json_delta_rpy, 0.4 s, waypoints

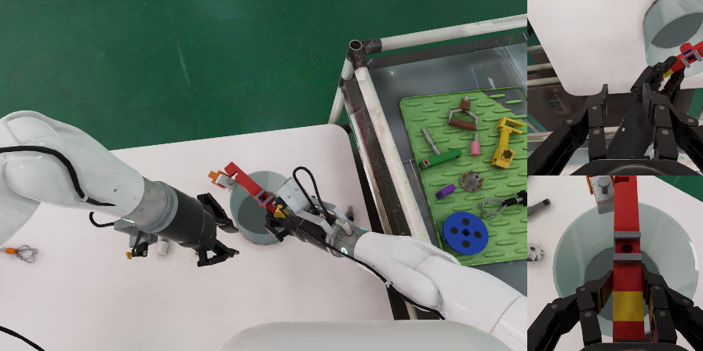R 549 -19 134, 49 53 -70, 73 -68 -1, 26. L 430 57 282, 5 -37 -93, 100 8 2, 36. Camera 235 -3 1037, 40 1 -92, 2 -100 0

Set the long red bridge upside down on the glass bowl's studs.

{"right": {"position": {"x": -2.0, "y": 1.0, "z": -0.1}, "rotation": {"roll": -0.4, "pitch": -0.5, "yaw": 1.4}, "grip": 0.00}, "left": {"position": {"x": -0.1, "y": -0.5, "z": 0.6}, "rotation": {"roll": 0.1, "pitch": -0.1, "yaw": 0.5}, "grip": 0.38}}
